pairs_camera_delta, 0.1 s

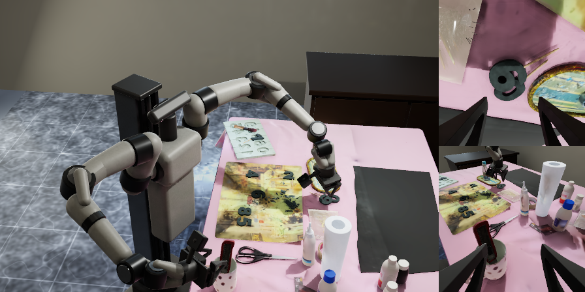R -9 306 1414, 70 -15 70, 69 40 -60, 57. L 403 161 1934, 16 72 68, -32 -61 72, 54. Base. Camera 1285, 0 -83 -56

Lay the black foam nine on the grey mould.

R: position x=+0 y=+0 z=+0 rotation rx=-0.1 ry=+0.1 rz=+0.0 grip=+1 | L: position x=+0 y=+2 z=+2 rotation rx=+0.2 ry=+0.2 rz=+0.3 grip=+9 | base forward=+0 left=+0 turn_left=+0.0
